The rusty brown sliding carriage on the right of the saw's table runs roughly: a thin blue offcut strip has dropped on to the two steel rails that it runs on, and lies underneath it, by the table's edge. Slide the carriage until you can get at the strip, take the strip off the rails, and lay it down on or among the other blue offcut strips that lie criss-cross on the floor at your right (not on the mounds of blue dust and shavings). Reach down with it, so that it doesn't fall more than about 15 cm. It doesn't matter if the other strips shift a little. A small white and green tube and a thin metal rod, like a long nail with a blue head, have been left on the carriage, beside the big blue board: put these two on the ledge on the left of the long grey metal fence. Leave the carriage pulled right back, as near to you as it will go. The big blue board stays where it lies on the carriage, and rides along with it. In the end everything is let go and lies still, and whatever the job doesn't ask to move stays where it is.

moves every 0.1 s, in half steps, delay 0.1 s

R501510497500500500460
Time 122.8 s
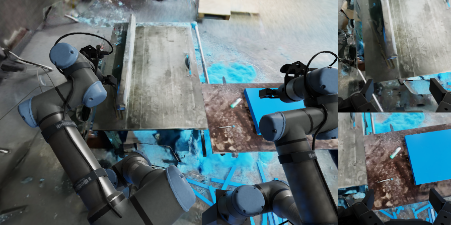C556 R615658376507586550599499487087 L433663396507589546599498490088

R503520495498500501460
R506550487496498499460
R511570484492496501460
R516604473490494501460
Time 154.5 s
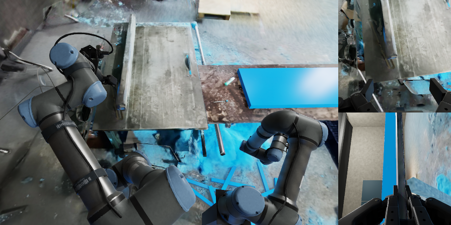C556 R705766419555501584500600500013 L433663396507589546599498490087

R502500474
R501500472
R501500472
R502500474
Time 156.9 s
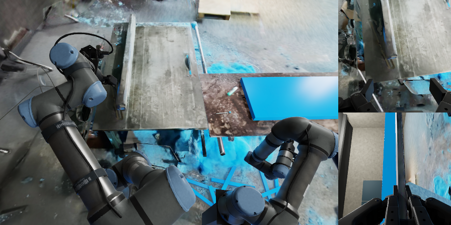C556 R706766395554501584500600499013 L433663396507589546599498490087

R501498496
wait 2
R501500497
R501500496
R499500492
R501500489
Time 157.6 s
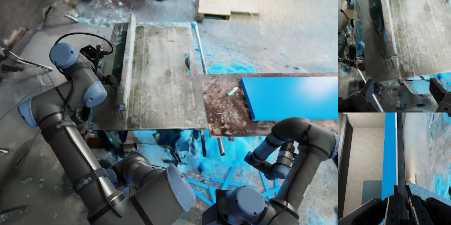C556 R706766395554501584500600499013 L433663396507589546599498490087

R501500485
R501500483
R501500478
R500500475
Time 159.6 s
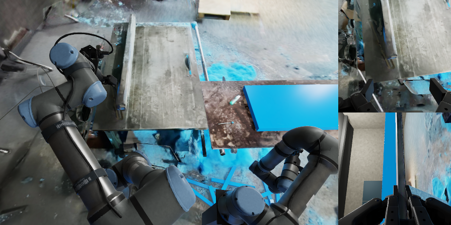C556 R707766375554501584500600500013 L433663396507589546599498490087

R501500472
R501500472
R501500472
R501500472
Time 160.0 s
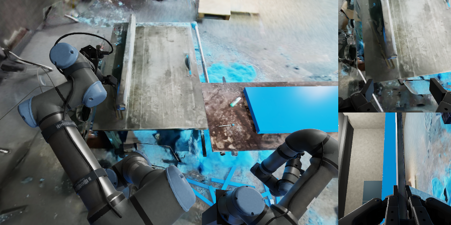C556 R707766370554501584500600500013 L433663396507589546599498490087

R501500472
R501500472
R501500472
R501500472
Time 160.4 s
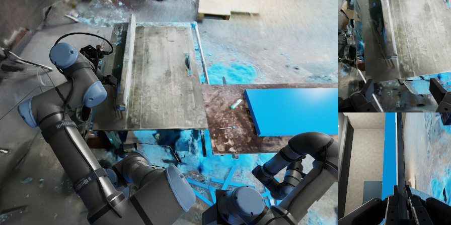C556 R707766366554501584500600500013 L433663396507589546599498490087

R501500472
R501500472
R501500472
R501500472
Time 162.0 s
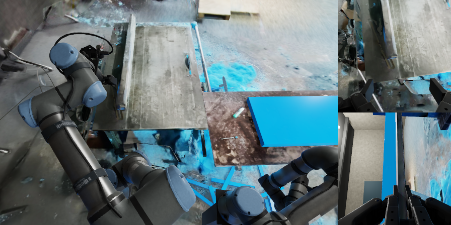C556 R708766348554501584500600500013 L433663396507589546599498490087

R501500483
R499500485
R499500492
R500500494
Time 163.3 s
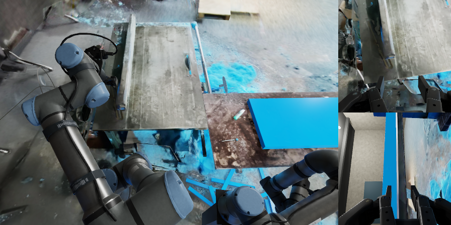C556 R708766345555500584500600500037 L438665397507589544599498488053

L617554516493512504500
L637564520491514505500
L642566520489514504500
R504500492 L646568521491514505500
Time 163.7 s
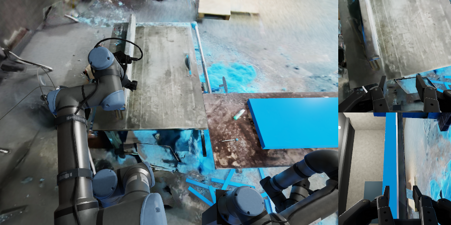C556 R708766345555500584500600500040 L457673400508591540598500481050

R509500482 L646568521491516505500
R517498463499500503500 L648568520491516505500
R523496450497500503500 L646566521489516506500
R532490439490500508500 L646564521491514505500
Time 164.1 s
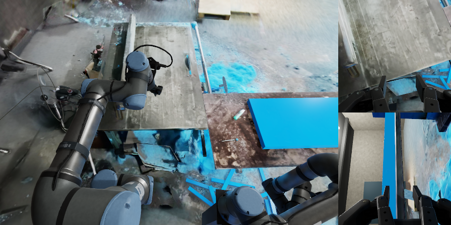C556 R709767340555501584499600499040 L487688404508594533596502471050

R535488435482500510500 L646564521491514505500
R533484436479500513500 L646566521491514505500
R530486439479500513500 L646566521489516506500
R523488456486500509500 L646566521491516505500
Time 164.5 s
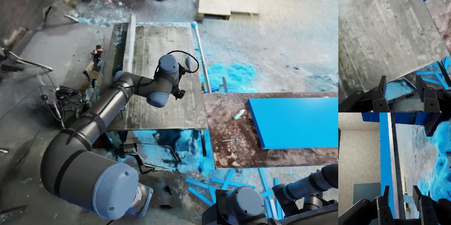C556 R716765329554514583492599488040 L513700408508596526592503462050

R518492471491500505500 L646566521491514505500
R507496489 L646566521491514505500
R503496495 L646566521489514506500
L648568520489516506500
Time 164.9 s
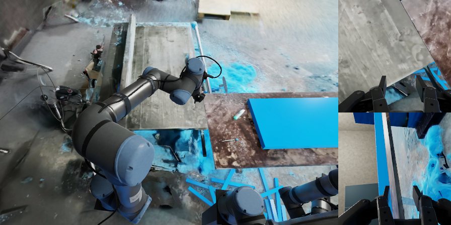C556 R718764324553521582488598483040 L540712412507598520588503453050

L647568518491516505500
L645568519491516505500
L645568519491514505500
L645568519489514506500
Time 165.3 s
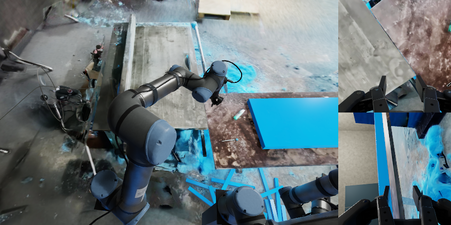C556 R718764324553521582488598483040 L567724416505599514583503445050

L647568516489514506500
L645568517489516506500
L645570517491516505500
L640568516491516505500
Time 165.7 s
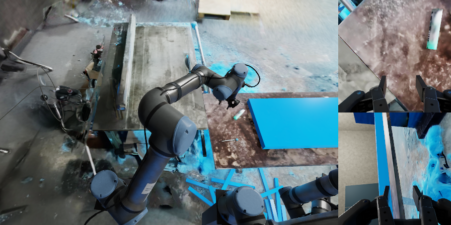C556 R718764324553521582488598483040 L594736420503600507578502437050

L636566516491514505500
L611554511491512503500
L592546509492510503500
L558532504494506502500
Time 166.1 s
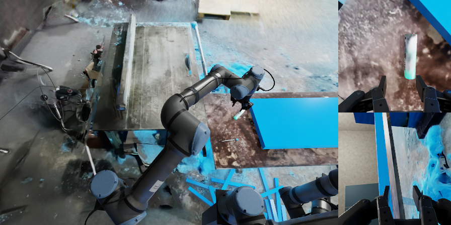C556 R718764324553521582488598483040 L617746424501600501572501431050

L540524501
L516512499
L509506497
L503504495
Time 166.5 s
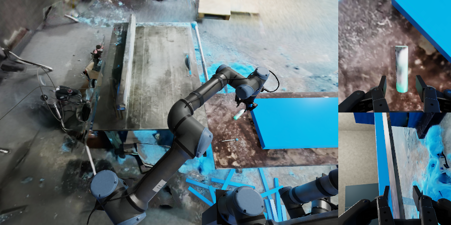C556 R718764324553521582488598483040 L623749425500600500571500430050

L503502495
L503502497
hold
hold
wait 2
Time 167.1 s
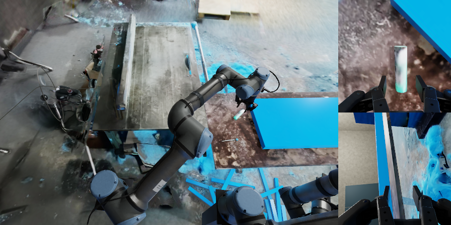C556 R718764324553521582488598483040 L624749424500600500571500429050

hold
L499512498
L499520498
L499536498500498500500
L500540500
L500546500
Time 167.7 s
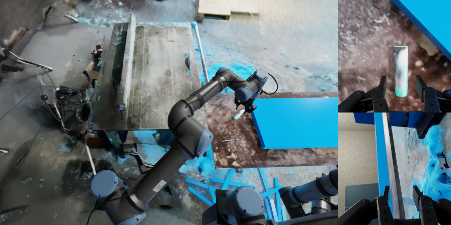C556 R718764324553521582488598483040 L623754424500600499571500430050

L503544501502498499500
L503534501
L500534500
L498516501500500500460
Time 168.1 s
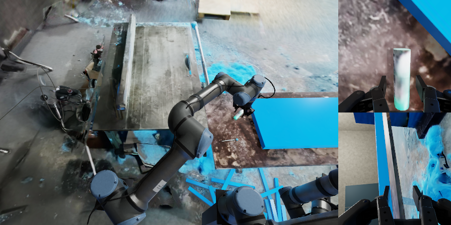C556 R718764324553521582488598483040 L624763424500600500572500431050

L501508502500500500460
L501500502500500500460
L501500502500500500465
L498498501500500500473
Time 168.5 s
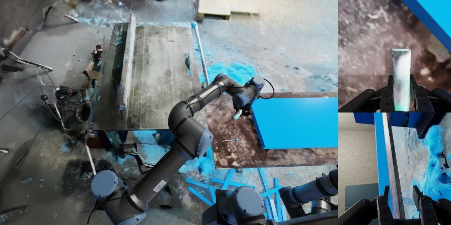C556 R718764324553521582488598483040 L624764424500600500572500431027

L498498501500500500473
L500498500500500500473
hold
hold
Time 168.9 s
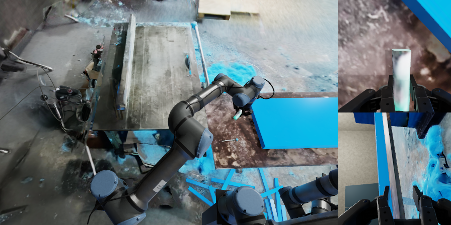C556 R718764324553521582488598483040 L624764424500600500572500431026

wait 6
L499490503
L496480501
L489450504
L481424506
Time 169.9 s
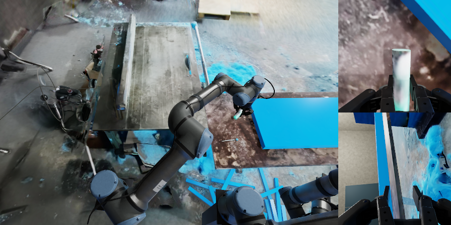C556 R718764324553521582488598483040 L623763423500600500572500431026

L457412516500496500490
L436418523500494500490
L399442532500488500490
L377460537502486499490
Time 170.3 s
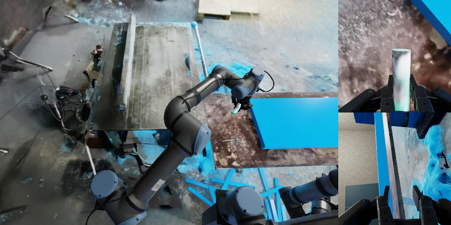C556 R718764324553521582488598483040 L617751425499600499573500432026

L356476544502484499490
L351480546502484499490
L345484547500484500490
L343486546500482500490
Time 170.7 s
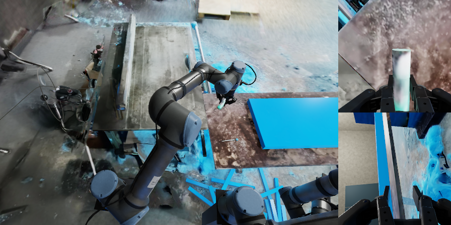C556 R718764324553521582488598483040 L590746433499600500580500440026

L344486546500482500490
L344486546501482497490
L346484545501484497490
L344484546500484500490
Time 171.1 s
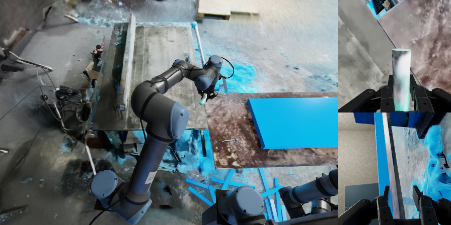C556 R718764324553521582488598483040 L565744440499600499585500448026

L346486545500484500490
L344486546500482500490
L344488544502482499490
L344486544500482500490
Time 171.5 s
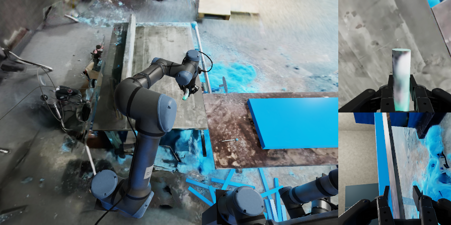C556 R718764324553521582488598483040 L534742449500600499591500458026

L344488544500484500490
L344486544500482500490
L343488542500482500490
L344488544502482499490
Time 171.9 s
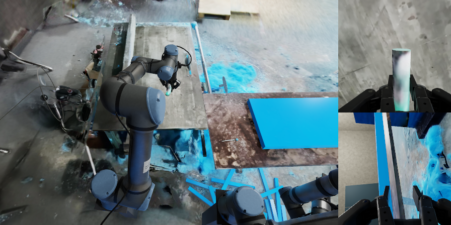C556 R718764324553521582488598483040 L505741457500600499595500468026

L344488544502484499490
L346488543500484500490
L345488541500484500490
L346488543500482500490
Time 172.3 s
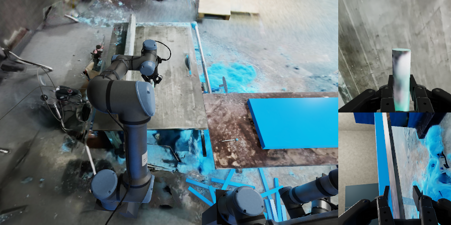C556 R718764324553521582488598483040 L477739465500600500598500478026

L343492542500482500490
L344490544500482500490
L343492542500484500490
L345492541500484500490
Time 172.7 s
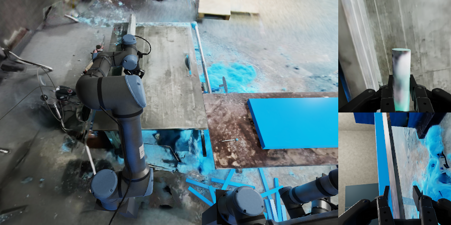C556 R718764324553521582488598483040 L453737472500600500599500488026

L347494541500484500490
L351496539500482500490
L368518534500486500490
L385538528500488500490
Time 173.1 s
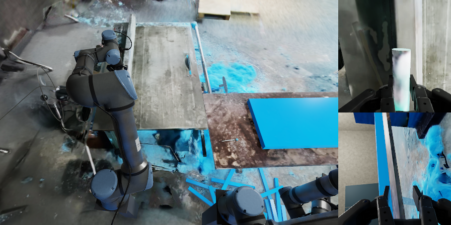C556 R718764324553521582488598483040 L422736480500600500600500499026

L414570520
L430588517
L451594512
L460588507
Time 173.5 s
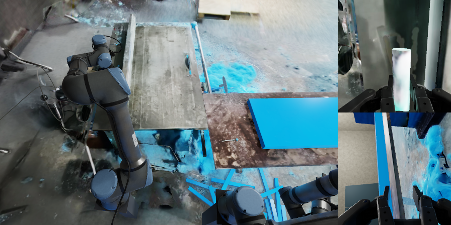C556 R718764324553521582488598483040 L407749485500600500600500503026

L476564504
L484550501
L491532499
L493530498
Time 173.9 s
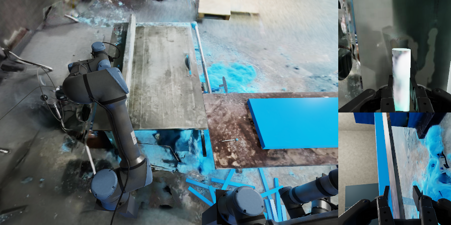C556 R718764324553521582488598483040 L403760486500600500600500503026

L495516497498500501514
L497508497498500501514
L497500497500500500514
L497500499500500500510
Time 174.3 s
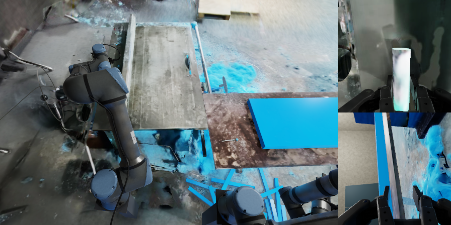C556 R718764324553521582488598483040 L402763486500600500600500503035

hold
L496496499
hold
hold
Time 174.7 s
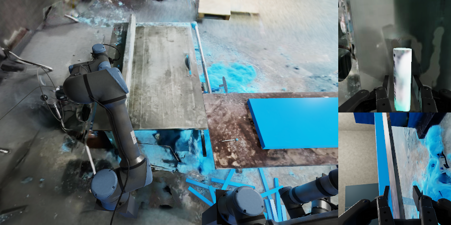C556 R718764324553521582488598483040 L402763486500600500600500503040

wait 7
L502490499
L504480499
L507450496
L509428495
L522400491
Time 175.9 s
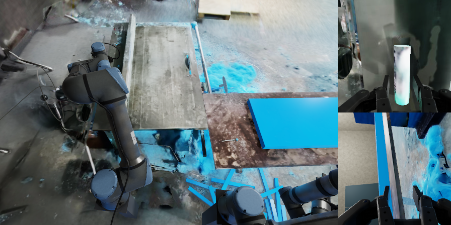C556 R718764324553521582488598483040 L402758485500600500600500503040

L535392486500504500500
L561406473500510500522
L577428464500516500522
L604466446500522500522
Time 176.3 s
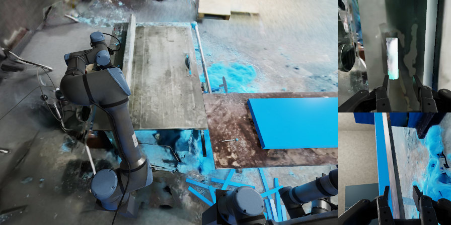C556 R718764324553521582488598483040 L409740481500600500600500500046

L622488436500526500510
L638504428500530500500
L640506426500530500500
L644508425500532500500
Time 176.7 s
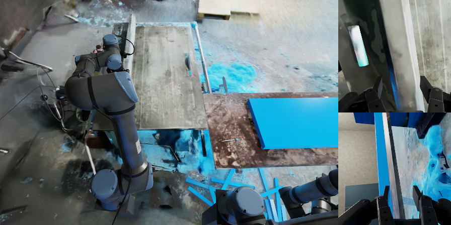C556 R718764324553521582488598483040 L431737469500600500599500483062

L644510425500532500500
L644510425500532500500
L642510425500530500500
L643510423500532500500
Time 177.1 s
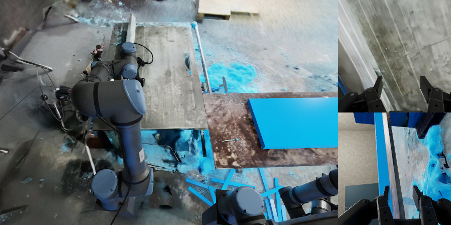C556 R718764324553521582488598483040 L453739457500600500594500467062

L643510423500532500500
L643510423500532500500
L641510423500530500500
L641510423500532500500
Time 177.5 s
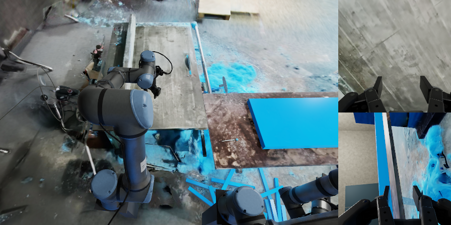C556 R718764324553521582488598483040 L479741443500600500586500449062

L641510423500532500500
L643510423500532500500
L642510421500530500500
L642510421500530500500
